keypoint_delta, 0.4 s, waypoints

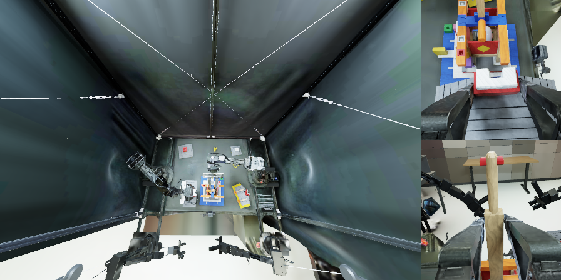R 31 911 50, -1 -3 -100, -100 1 1, 21. L -115 989 27, 71 70 -3, -1 -4 -100, 52. Camera 1234, 1 90 43, 100 -1 0

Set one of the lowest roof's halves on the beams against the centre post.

R500500500486500500514500500 L543461515513486513517481485
